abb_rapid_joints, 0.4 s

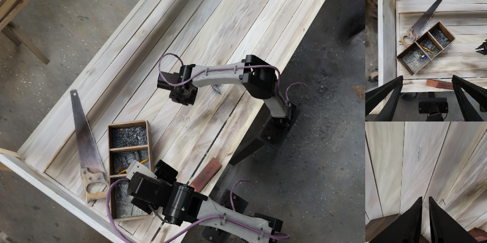R joints 21 121 90 -55 0 95, 388 -78 57, 7 3 -100, -96 -28 -7, 12. L joints 12 74 90 -78 6 11, 277 270 314, 48 -1 -88, -1 -100 0, 90. Camera 162 256 1169, 15 -22 -96, -84 -55 0
T_ROB_R: MoveAbsJ [21.2,121.2,90.4,-54.9,-0.3,95.0], vmax, fine, tool0;
T_ROB_R: g_MoveTo 11.7;
T_ROB_L: MoveAbsJ [12.1,74.4,90.4,-78.2,6.1,10.9], vmax, fine, tool0;
T_ROB_L: g_MoveTo 89.6;

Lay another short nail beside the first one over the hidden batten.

T_ROB_R: MoveAbsJ [28.4,114.0,82.6,-50.7,-0.1,91.1], vmax, fine, tool0;
T_ROB_R: g_MoveTo 12.0;
